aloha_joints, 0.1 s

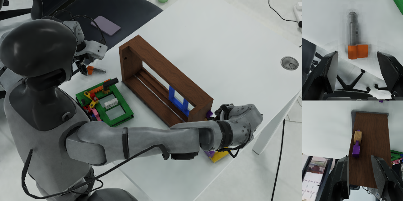R joints -89 -64 126 56 -98 34 -74, 343 -232 151, 18 56 -81, -98 10 -16, 32. L joints -43 69 -45 2 -12 48 -56, 270 244 25, 10 -17 -98, -86 -50 0, 57. Camera -168 -475 1054, 40 38 -84, 69 -72 0
[-0.755, 1.210, -0.784, 0.039, -0.213, 0.838, -0.979, 0.72, -1.562, -1.112, 2.206, 0.979, -1.711, 0.600, -1.288, 0.40]

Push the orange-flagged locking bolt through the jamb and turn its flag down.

[-0.740, 1.189, -0.791, 0.061, -0.205, 0.823, -0.958, 0.73, -1.562, -1.112, 2.206, 0.979, -1.711, 0.600, -1.288, 0.41]
